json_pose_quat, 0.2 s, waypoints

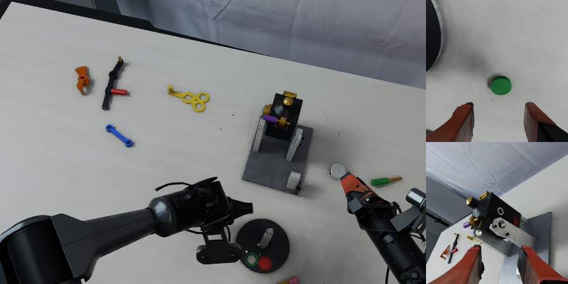R 375 -221 181, 80 53 -26, 17 -64 -75, 32. L 285 29 58, 18 5 -98, -31 95 -1, 42. Camera 68 -32 895, 41 10 -91, 25 -97 0
{"right": {"position": [0.375, -0.221, 0.181], "rotation": [0.409, -0.785, 0.123, -0.448], "gripper": 0.032}, "left": {"position": [0.285, 0.029, 0.058], "rotation": [0.092, -0.156, 0.983, 0.011], "gripper": 0.042}}

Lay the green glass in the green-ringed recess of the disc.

{"right": {"rotation": [0.409, -0.785, 0.120, -0.450]}, "left": {"position": [0.287, 0.031, 0.043], "rotation": [0.090, -0.157, 0.983, 0.017], "gripper": 0.043}}
